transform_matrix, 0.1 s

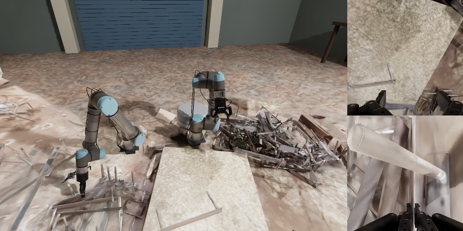R 449 -618 38, 40 -9 -91, -91 -18 -38, 7. L 377 360 486, 48 0 -88, 2 100 1, 87. Camera 1375 -144 1206, -84 15 -53, 17 98 0
right matrix: 0.134 -0.908 0.398 0.449 -0.978 -0.185 -0.093 -0.618 0.158 -0.377 -0.913 0.038; gripper: 0.007
left matrix: -0.875 0.018 0.483 0.377 0.021 1.000 0.001 0.360 -0.483 0.011 -0.876 0.486; gripper: 0.087

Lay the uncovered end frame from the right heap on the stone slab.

right matrix: 0.119 -0.911 0.395 0.449 -0.980 -0.172 -0.101 -0.618 0.160 -0.375 -0.913 0.050; gripper: 0.000
left gripper: 0.088
